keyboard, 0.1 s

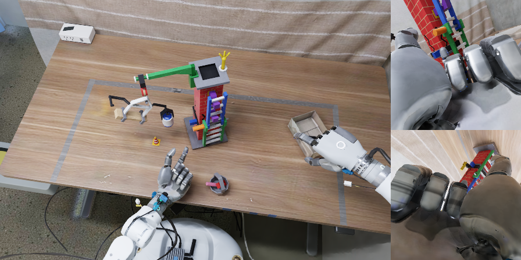R 316 840 397, -20 84 50, 46 53 -71, 59, tips -56 -129 236, -53 -199 236, -20 -143 134, 1 -143 131, 21 -149 124. L -49 961 442, 40 -69 60, 64 68 36, 47, tips -69 138 220, -69 196 221, -32 149 122, -11 151 120, 9 156 112. Camera 1116, 0 88 48, 100 0 0

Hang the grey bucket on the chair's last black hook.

R> z3 L> d5 s4 i3 e1 j3 x1
